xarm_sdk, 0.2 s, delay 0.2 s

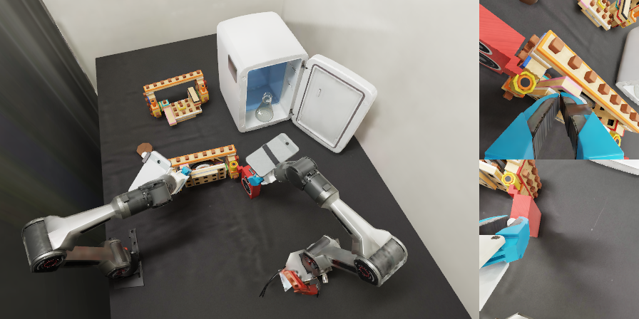R 256 -127 145, 44 29 -85, 56 -83 1, 17. L 279 117 146, 64 -3 -77, 60 -60 52, 0. Camera -191 -45 1030, 51 -3 -86, -3 -100 1
right.set_servo_cartesian([256.2, -127.2, 145.4, 179.4, -32.0, 34.5])
right.set_gripper_position(109)
left.set_servo_cartesian([278.5, 116.9, 145.6, 145.9, -21.4, 58.8])
left.set_gripper_position(0)

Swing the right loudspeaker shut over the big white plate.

right.set_servo_cartesian([223.4, -66.5, 146.6, 179.5, -32.0, 50.5])
right.set_gripper_position(0)
left.set_servo_cartesian([278.5, 116.9, 145.5, 145.9, -21.5, 58.8])
left.set_gripper_position(3)
